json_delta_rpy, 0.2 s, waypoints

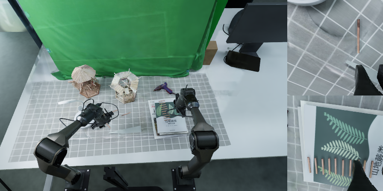R 357 -288 131, 13 1 -99, -97 -18 -13, 30. L 282 154 91, 11 -7 -99, 60 -79 12, 22. Camera -111 -49 1025, 54 -3 -84, -2 -100 2

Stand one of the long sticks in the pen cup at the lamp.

{"right": {"position": {"x": 0.8, "y": 1.0, "z": 8.9}, "rotation": {"roll": 0.2, "pitch": -0.9, "yaw": 0.1}}, "left": {"position": {"x": 9.6, "y": -7.2, "z": -33.3}, "rotation": {"roll": 3.8, "pitch": 6.4, "yaw": 5.4}, "grip": 0.21}}
